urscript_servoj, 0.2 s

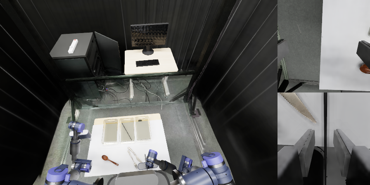R joints 114 -96 -135 -109 8 124 63, 163 -73 55, 15 2 -99, 4 -100 -1, 22. L joints 59 82 -93 -108 -11 140 -19, 412 486 148, -2 1 -100, 3 -100 -1, 90. Camera -58 -16 1354, 64 -3 -77, -8 -100 -3
servoj([1.9842, -1.6824, -2.3541, -1.9061, 0.1335, 2.1572, 1.0941]) # right
rq_move(191) # right
servoj([1.0213, 1.4278, -1.6229, -1.8765, -0.1942, 2.4406, -0.3292]) # left
rq_move(1) # left

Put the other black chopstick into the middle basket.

servoj([1.9461, -1.6625, -2.3735, -1.8819, 0.1348, 2.1029, 1.1073]) # right
